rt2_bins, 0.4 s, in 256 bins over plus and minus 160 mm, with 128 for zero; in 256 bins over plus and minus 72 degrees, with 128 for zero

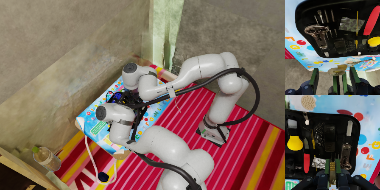R 442 8 97, 0 0 -100, -97 -22 0, 13. L 429 45 98, 0 -62 -79, 100 1 0, 59. Camera -11 515 1231, 33 -44 -84, -80 -60 0

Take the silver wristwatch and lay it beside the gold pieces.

0 128 128 128 128 128 128 254 128 127 127 128 128 128 90
